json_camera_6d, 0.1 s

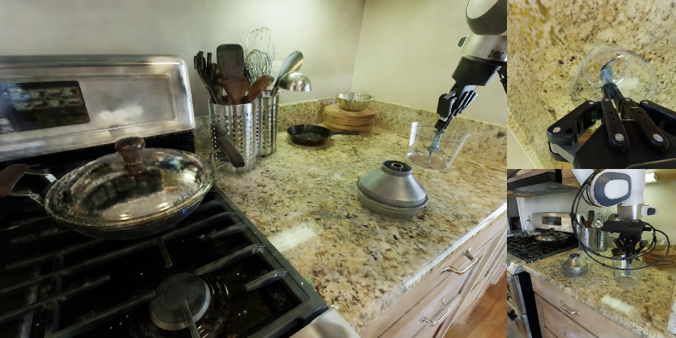R 501 -118 660, -9 79 60, -88 22 -42, 12. Camera 317, -1 -89 -46
{"arm": {"position": [0.501, -0.118, 0.660], "rotation": [0.472, 0.564, -0.678, -0.878, 0.225, -0.424], "gripper": 0.012}}

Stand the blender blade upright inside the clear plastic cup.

{"arm": {"position": [0.501, -0.121, 0.661], "rotation": [0.471, 0.564, -0.678, -0.878, 0.224, -0.424], "gripper": 0.000}}
